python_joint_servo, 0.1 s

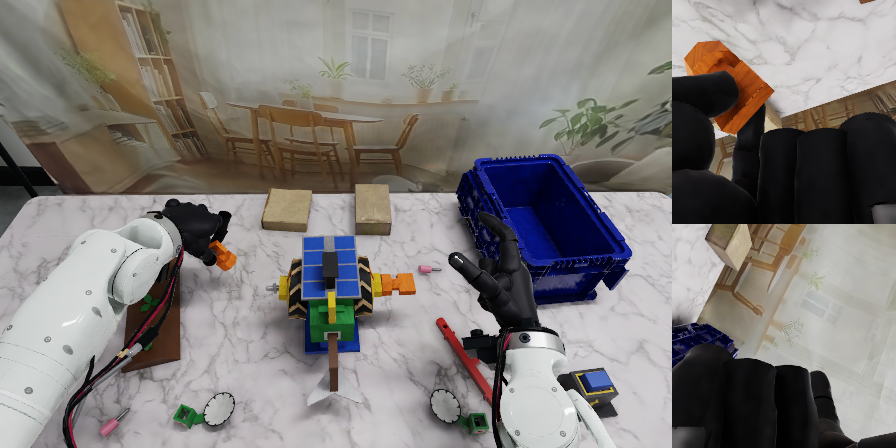R joints -106 -71 81 -104 -11 -1 -22, 476 -198 227, 58 79 20, -81 55 19, 91, tips -62 -92 199, -52 -220 200, -30 -137 94, -13 -136 82, 2 -128 80. L joints 66 -62 -66 -75 66 -8 -21, 588 214 105, -1 -33 -94, 100 8 -4, 10, tips -25 158 180, -16 163 175, -29 139 86, -18 136 76, 1 130 70. Camera 86 -10 715, 68 0 -73, -1 -100 0
right.servo_j([-1.847, -1.232, 1.420, -1.824, -0.199, -0.017, -0.385])
right.gripper.move(0.091)
right.move_thumb(-0.062, -0.092, 0.199)
right.move_index(-0.052, -0.220, 0.200)
right.move_middle(-0.030, -0.137, 0.094)
right.move_ring(-0.013, -0.136, 0.082)
right.move_little(0.002, -0.128, 0.080)
left.servo_j([1.144, -1.080, -1.154, -1.308, 1.160, -0.142, -0.364])
left.gripper.move(0.010)
left.move_thumb(-0.025, 0.158, 0.180)
left.move_index(-0.016, 0.163, 0.175)
left.move_middle(-0.029, 0.139, 0.086)
left.move_ring(-0.018, 0.136, 0.076)
left.move_little(0.001, 0.130, 0.070)

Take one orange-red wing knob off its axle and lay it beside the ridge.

left.servo_j([1.077, -1.118, -1.063, -1.268, 1.299, -0.079, -0.405])
left.gripper.move(0.001)
left.move_index(-0.017, 0.164, 0.175)
